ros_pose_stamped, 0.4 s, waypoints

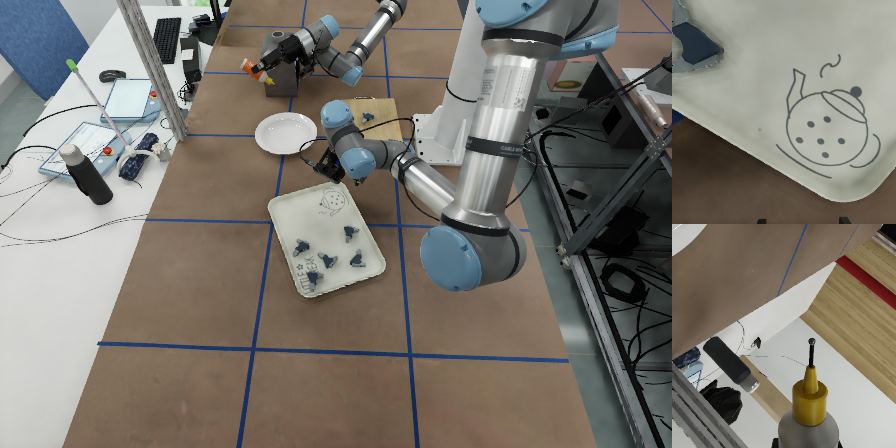R 675 -16 268, 77 61 -16, -33 61 72, 37. L 364 277 83, -14 -20 -97, 83 -57 0, 54. Camera 393 1134 1015, 1 -59 -81, -100 -2 0
right_pose: {position: {x: 0.6753, y: -0.0160, z: 0.2684}, orientation: {x: 0.055, y: 0.760, z: 0.439, w: 0.476}}
right_gripper: {position: 0.0366}
left_pose: {position: {x: 0.3637, y: 0.2767, z: 0.0830}, orientation: {x: 0.878, y: 0.463, z: -0.110, w: 0.056}}
left_gripper: {position: 0.0540}

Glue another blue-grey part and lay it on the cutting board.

right_pose: {position: {x: 0.6753, y: -0.0160, z: 0.2685}, orientation: {x: 0.056, y: 0.760, z: 0.439, w: 0.476}}
right_gripper: {position: 0.0004}
left_pose: {position: {x: 0.3614, y: 0.4225, z: 0.0740}, orientation: {x: 0.888, y: 0.443, z: -0.110, w: 0.053}}
left_gripper: {position: 0.0538}
